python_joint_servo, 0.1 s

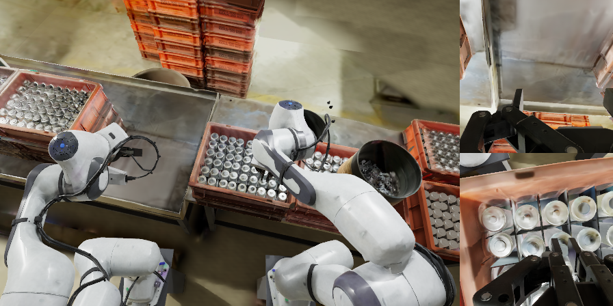R joints 27 -27 -8 -141 6 102 34, 315 -163 305, -25 7 -96, 29 96 0, 14. L joints 1 -62 8 -161 4 126 4, 347 352 388, 46 -1 -89, 1 100 -1, 88. Camera -84 -37 1192, 49 1 -87, 6 -100 1
right.servo_j([0.468, -0.474, -0.141, -2.457, 0.098, 1.777, 0.592])
right.gripper.move(0.014)
left.servo_j([0.024, -1.089, 0.137, -2.804, 0.078, 2.191, 0.075])
left.gripper.move(0.088)

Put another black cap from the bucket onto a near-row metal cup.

right.servo_j([0.495, -0.525, -0.134, -2.510, 0.106, 1.767, 0.564])
right.gripper.move(0.000)
